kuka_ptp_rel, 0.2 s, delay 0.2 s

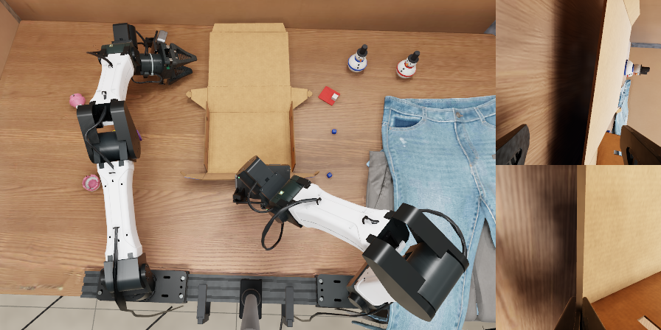R joints 50 92 44 -21 22 -47, 259 -47 54, 51 1 -86, 86 3 51, 2. L joints 9 165 143 -48 66 -20, 590 185 47, 28 -88 -38, 8 -37 92, 56. Camera -8 6 910, 33 1 -94, 3 -100 0

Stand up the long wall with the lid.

R: PTP_REL {A1 -2.23, A2 2.34, A3 4.50, A4 -4.97, A5 -3.65, A6 -1.19}
R: GRIP(0.0)
L: GRIP(55.6)
